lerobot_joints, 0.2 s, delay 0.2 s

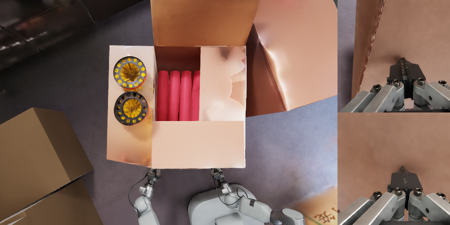R joints -52 81 -50 50 23 19 52, 419 24 398, 92 13 -37, 26 -92 31, 0. L joints 46 -48 9 -36 -61 -9 50, 509 383 465, 70 -53 -48, -38 -84 38, 0. Camera 723 268 1794, 8 -2 -100, -24 -97 0
{"right_j1.pos": -51.6, "right_j2.pos": 81.2, "right_j3.pos": -49.7, "right_j4.pos": 49.6, "right_j5.pos": 23.0, "right_j6.pos": 19.0, "right_j7.pos": 51.6, "right_grip.pos": 0, "left_j1.pos": 46.4, "left_j2.pos": -48.0, "left_j3.pos": 8.6, "left_j4.pos": -36.4, "left_j5.pos": -61.4, "left_j6.pos": -9.1, "left_j7.pos": 49.7, "left_grip.pos": 0}

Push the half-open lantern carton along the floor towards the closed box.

{"right_j1.pos": -51.1, "right_j2.pos": 82.3, "right_j3.pos": -49.5, "right_j4.pos": 48.9, "right_j5.pos": 23.0, "right_j6.pos": 18.9, "right_j7.pos": 51.7, "right_grip.pos": 0, "left_j1.pos": 44.4, "left_j2.pos": -48.5, "left_j3.pos": 8.2, "left_j4.pos": -34.5, "left_j5.pos": -61.2, "left_j6.pos": -9.2, "left_j7.pos": 50.9, "left_grip.pos": 0}
